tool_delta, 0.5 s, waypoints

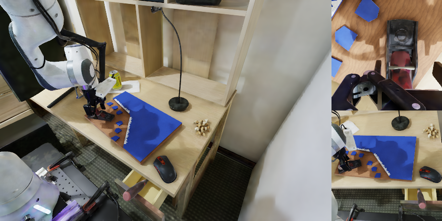R -350 564 632, 3 100 -3, -21 -2 -98, 77. Camera 616, -1 65 76, 100 1 0

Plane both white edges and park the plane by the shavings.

R490494516502496500501
